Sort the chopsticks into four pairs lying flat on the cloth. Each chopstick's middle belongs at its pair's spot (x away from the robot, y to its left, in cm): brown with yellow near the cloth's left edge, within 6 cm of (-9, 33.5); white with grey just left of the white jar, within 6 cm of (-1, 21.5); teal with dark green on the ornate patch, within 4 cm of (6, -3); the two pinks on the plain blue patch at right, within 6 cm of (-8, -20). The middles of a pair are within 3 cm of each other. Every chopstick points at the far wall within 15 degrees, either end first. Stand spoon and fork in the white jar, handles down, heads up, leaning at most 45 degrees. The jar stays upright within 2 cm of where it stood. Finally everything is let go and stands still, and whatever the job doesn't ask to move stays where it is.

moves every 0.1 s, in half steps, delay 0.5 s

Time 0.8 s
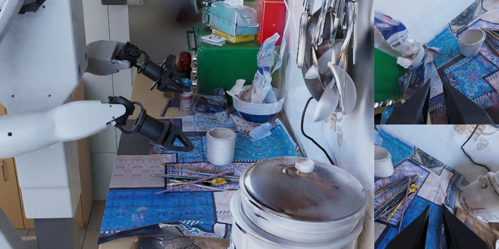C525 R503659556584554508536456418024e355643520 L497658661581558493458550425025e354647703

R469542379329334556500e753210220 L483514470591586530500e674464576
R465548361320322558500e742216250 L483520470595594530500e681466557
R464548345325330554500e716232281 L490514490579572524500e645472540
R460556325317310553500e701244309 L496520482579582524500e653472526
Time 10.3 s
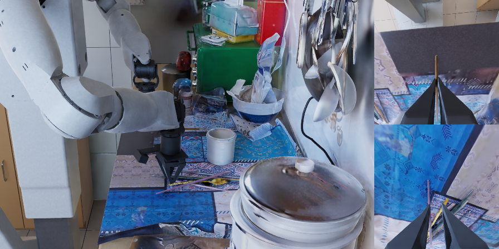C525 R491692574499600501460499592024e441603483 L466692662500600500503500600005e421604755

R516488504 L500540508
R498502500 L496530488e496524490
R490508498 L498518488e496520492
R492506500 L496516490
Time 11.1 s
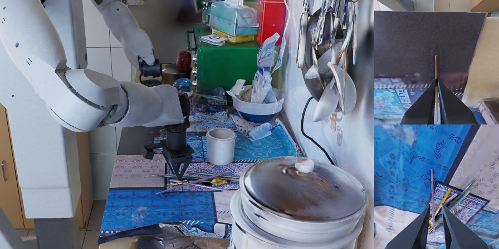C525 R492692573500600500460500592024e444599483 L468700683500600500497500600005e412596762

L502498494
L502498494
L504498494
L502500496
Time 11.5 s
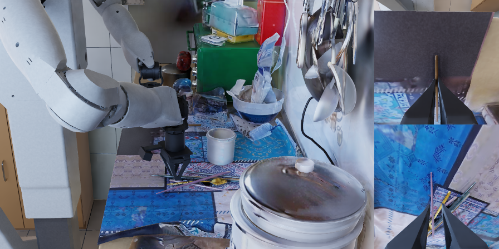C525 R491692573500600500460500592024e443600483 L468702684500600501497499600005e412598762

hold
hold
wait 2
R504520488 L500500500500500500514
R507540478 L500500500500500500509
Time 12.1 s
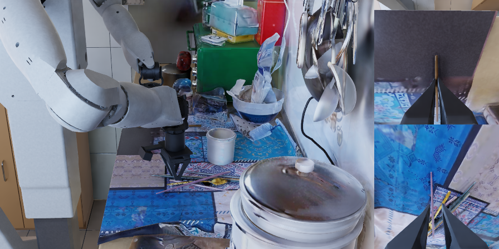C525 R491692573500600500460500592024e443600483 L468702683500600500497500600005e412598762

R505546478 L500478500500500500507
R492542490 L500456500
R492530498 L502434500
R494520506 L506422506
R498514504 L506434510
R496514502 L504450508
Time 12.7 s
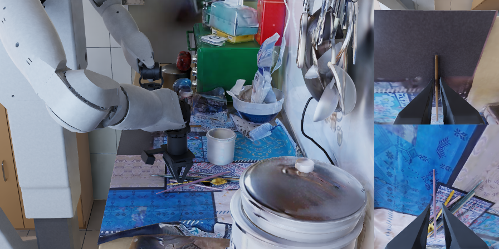C525 R494697570501600500461500592024e443600483 L468702683500600500497500600014e412597762

R496510500 L502474506
R494506502 L502490506
R496504502500500500476 L502496504
R496504502500500500476 L502498504
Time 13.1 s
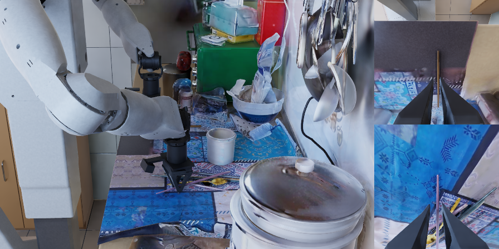C525 R493700570501600500460500592024e443602484 L468689682500600500498500600014e411593764

R496504502500500502489
R496504500
hold
hold
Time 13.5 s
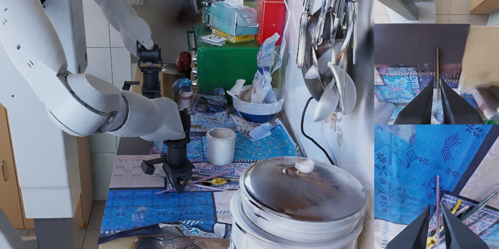C525 R493701570501600500461500592011e443602484 L468686682500600500498500600014e411591765

R498484500
R500466500
R500450500
R508440496
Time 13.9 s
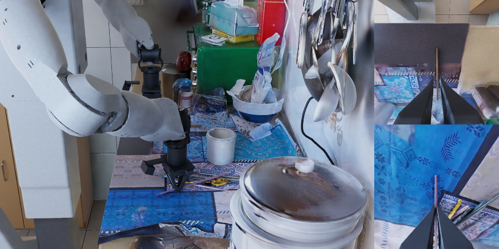C525 R493702570500600500461500592004e443602484 L468686682500600500498500600014e411591765

R512460492
R510484492
R504496494
R502498494
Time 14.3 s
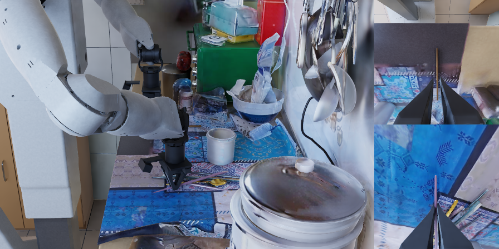C525 R490698572498600501460499592004e443601484 L468686682500600500498500600014e411591765

R502498496
R502498496
hold
hold
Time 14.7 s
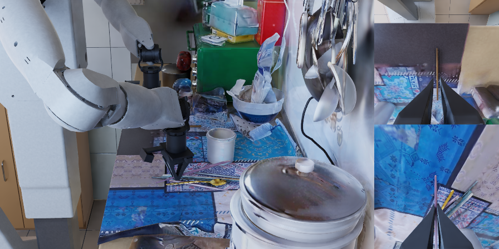C525 R492692572500600501460499592004e443599482 L468686682500600500497500600014e411591765

hold
R487500478500510500496 L509500476500502500511
R473500459500520498496 L517500448498504500511
R458500429500534498496 L530500407496508498507
R442502415500540502496 L537500387496510498500
R460502439498526502496 L526500417496508500500
R471508447498522500496 L526500417496508500500
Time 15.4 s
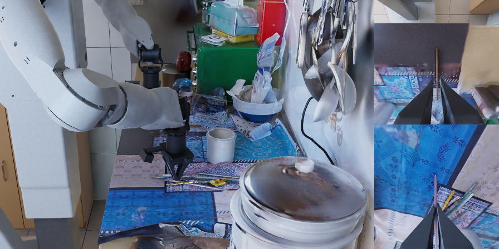C525 R492692571500600501462499593004e440598480 L468686683499600501497499600018e413593764

R486506482502512500496 L519502452
R475508469502518500496 L528502433500506498500e537546451
R479506473500514500496e468498485 L518500440e527538461
R483522478500510500496e474508493 L520502416496508500500
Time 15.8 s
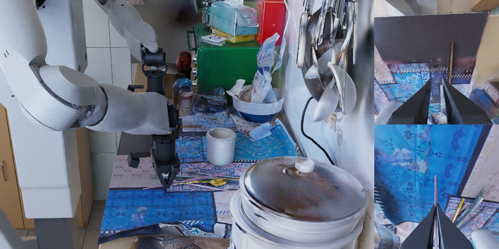C525 R483693556499600500484500599004e432594473 L474685665500600499504501600024e421600757

R490522494 L508506440498506502500
R488532500500504502496 L522506427500506502500
R494530502 L533500401500508500500
R500530504 L541500375498512500500
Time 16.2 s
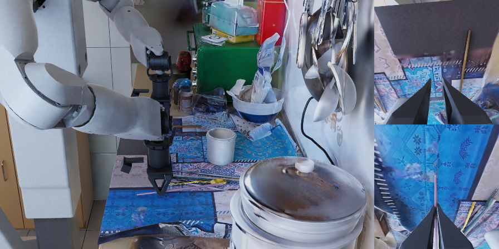C525 R480694551501600500495500600004e426592470 L480685656502600500506499600024e428607750

R500518508 L542498357496514500500e573546388
R500508508 L540500361498512500500e571538384
R502502508 L542500361498512500500e571530380
R500500506 L544500359500514500500e571520376
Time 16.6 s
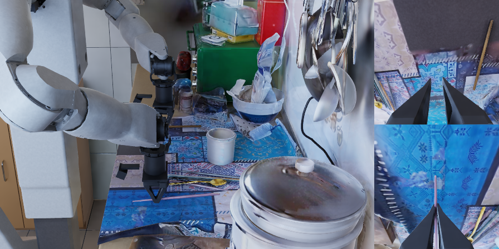C525 R479698548500600499498501600004e424593469 L483686645500600502509498600024e436614739

R500500508 L541504365498512500500e565514380
R502502506 L539510371498512498500e557508383
R500502504 L524524409500508500500e536506415
R500500504 L511534446
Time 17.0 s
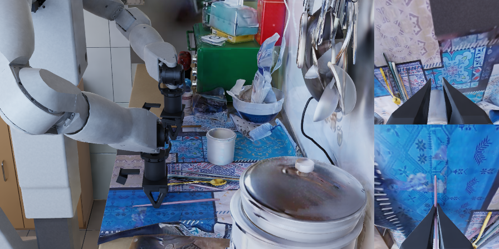C525 R479701548500600499498501600004e424594470 L491686622500600500516500599024e448620721

L502524482
L500514504
L496506504
L496504500
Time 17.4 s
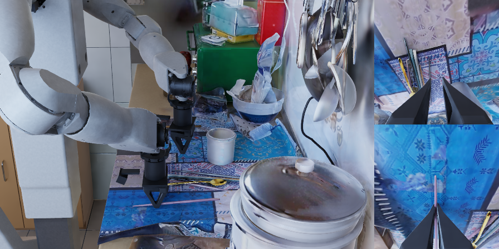C525 R479701549500600500498500600004e424594470 L498689601500600500522500598024e457623704

L498504500
L498504500
hold
hold
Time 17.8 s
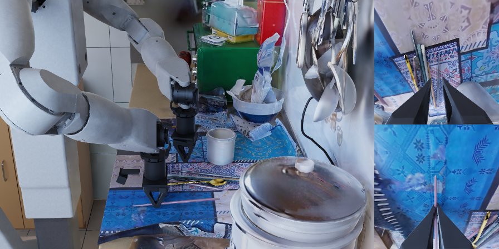C525 R479701549500600500498500600004e424594470 L499691598500600500523500597024e459624699

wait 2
R500504500
R500506502
R500508502
R498508500
R498510498
R498510498
R498510498
R498510500
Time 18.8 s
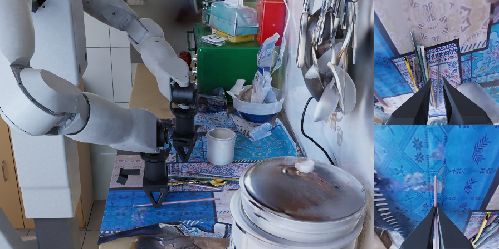C525 R479701549500600500498500600004e424595470 L498691598500600500523500597024e459624699

R500500500
hold
R500500500
hold
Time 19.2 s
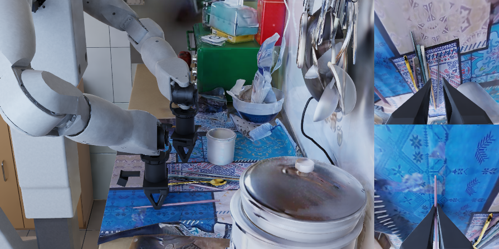C525 R479703549500600500498500600004e424595471 L498691598500600500523500597024e459624699

R500500500500500500514 L504526504
R500500500500498500509 L508554506
R500476498500500500506 L504556508
R500452496 L496540502
R498428488 L496518494
R509414468 L498512492
R509432458 L502510494
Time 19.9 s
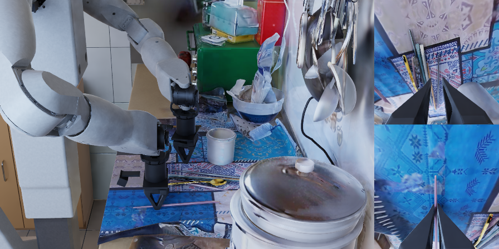C525 R479703549500600500498500600013e424595470 L500696600501600500523500597024e458624699

R505452460 L502508498
R499476478 L500506498e508492502
R500490488 L500506498e508492502
R500496498 L500506498498500500476
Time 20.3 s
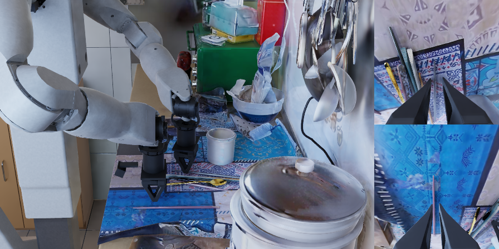C525 R478692549500600501497499600013e422591468 L499702600500600500523500597024e457626698

L500506498498500500476
L502506506502500498489
L502504506
L500504504
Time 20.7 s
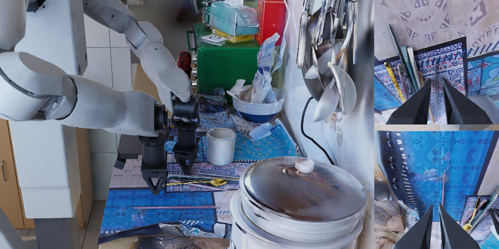C525 R479686543500600500498500600013e419585465 L500703600500600500524500597024e458626697

L500504504
L500484504
L500462504
L502444502
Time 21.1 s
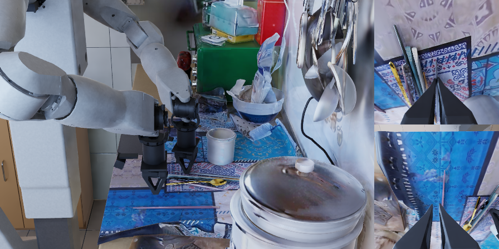C525 R479686543500600500498500600013e419585465 L499703598500600498524502597004e458625697

L504430496
L512448496
L510476498
L504494500
hold
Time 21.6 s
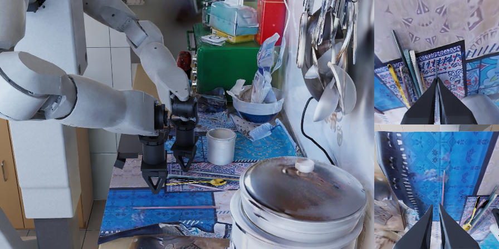C525 R479686543500600500498500600013e419585465 L497699600499600501524499597004e459624698

hold
hold
hold
hold
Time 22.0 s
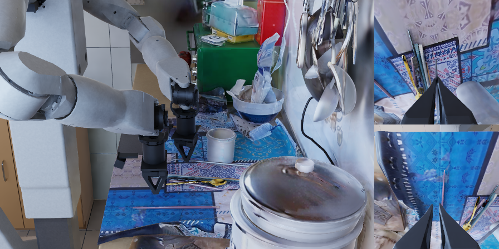C525 R479686543500600500498500600013e419585465 L499692599501600499524500597004e460622700

L470498503500498500496
L440498506500494500496
L398500515500494502496
L373504521500492502496
L367504537500492502496
L373504547500490502496
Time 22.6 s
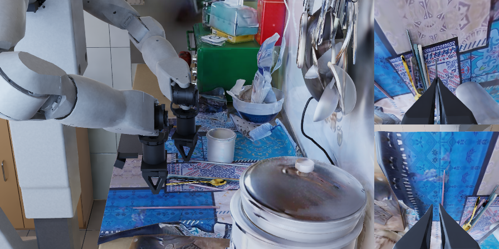C525 R479686543500600500498500600013e419585465 L499692600501600500522500597004e459623701

L400502572500488502496
L422502586500490500496e448484589
L463502611502490500496e453464601
L501500626502490500496
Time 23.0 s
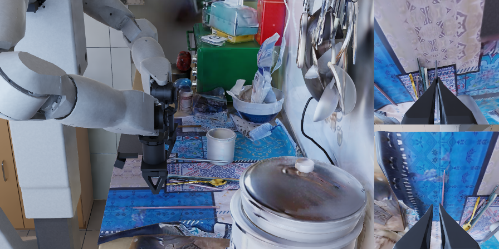C525 R479686543500600500498500600013e419585465 L476692603501600499517501599004e451626709

L545498629502488498496
L565500634502488498496
L587498620502490498496
L601498607502490498496
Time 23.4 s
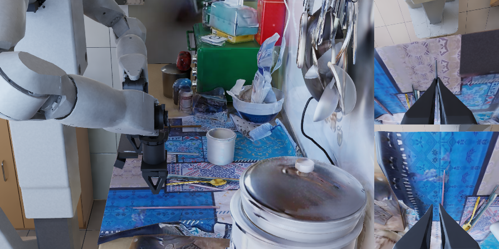C525 R479686543500600500498500600013e419585465 L458692618499600499510501599004e441624724

L602502591502490498496
L594504574502492498496
L563524552e496498504
L537542527e492514494
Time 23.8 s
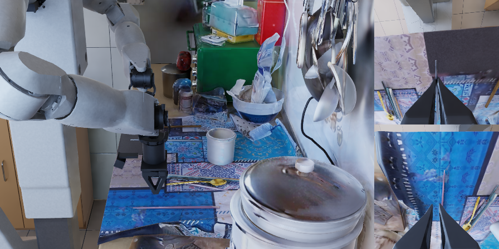C525 R479686543500600500498500600013e419585465 L468692641499600499503501600004e435615740

L508544506
L488540494
L494522492
L500514492
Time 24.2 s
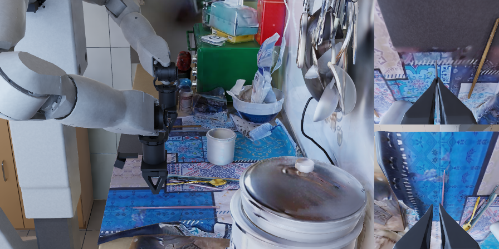C525 R479686543500600500498500600013e419585465 L487693657501600500497500600004e433609746

L502508496
L502508498
L500504496
L498502496
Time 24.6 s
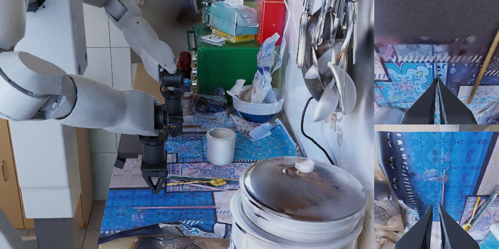C525 R479686543500600500498500600013e419585465 L487701658500600500497500600004e433611745

L498500496498502500514
L498500496498500500509
L498502498500500500507
L500502498
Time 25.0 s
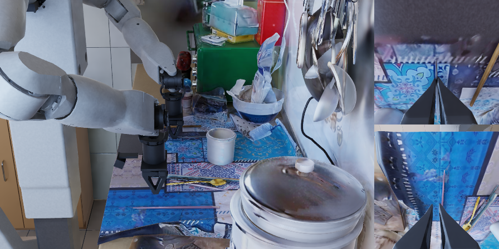C525 R479686543500600500498500600013e419585465 L488702658501600501497500600004e433611744

L500500498
hold
L502470494
L502442492
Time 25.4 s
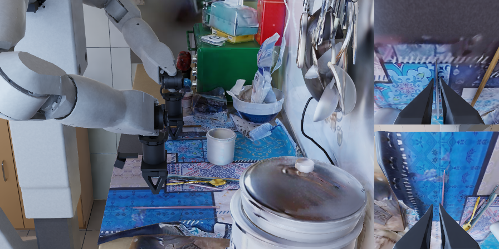C525 R479686543500600500498500600013e419585465 L488702658501600500497500600013e433611744

L513432458498502500518
L534436437498504498518
L540454403498506498511
L537464369496508498500
L528474355498508500500e565548394
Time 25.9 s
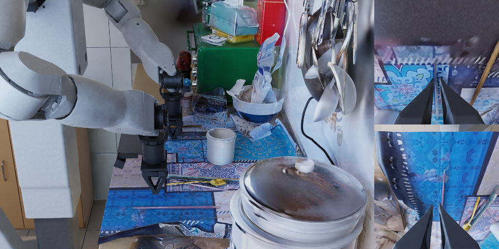C525 R479686543500600500498500600013e419585465 L486699656499600501498499600013e434611743

L522480350498508500500e561546387
L524488351498508500500e561538381
L524496349498508500500e563528374
L556496357498510500500e569512370
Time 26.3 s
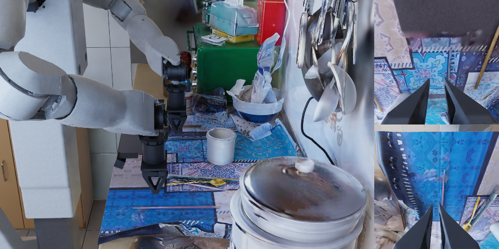C525 R479686543500600500498500600013e419585465 L493689642500600501501499600030e442613735

L589492366498510500500e575498366
L621490387500508498500e575484368
L638490403500508498500e571472370
L646490418500506498500e567464374
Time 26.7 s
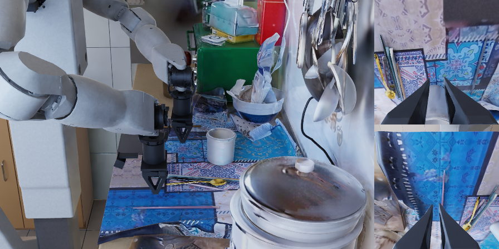C525 R479686543500600500498500600013e419585465 L497687618500600500505500600030e453619716

L650490428500506498500e561458373
L640492435500506498500e553456375
L628498441e543452375
L585516460500504500500e528466403
